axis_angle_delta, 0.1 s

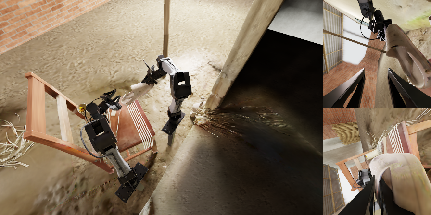R 293 -281 208, 61 63 -48, -50 -16 -85, 9. L 360 -96 224, -4 -100 8, -34 -6 -94, 49. Camera -194 230 966, 30 -45 -84, -83 -56 1

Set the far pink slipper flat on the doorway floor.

right position: 1.0 3.1 1.5; rotation: 0.63 -0.57 0.53 8.3; gripper: 0.0
left position: 0.0 0.0 0.0; rotation: 0.06 -0.98 0.20 0.1; gripper: 4.8
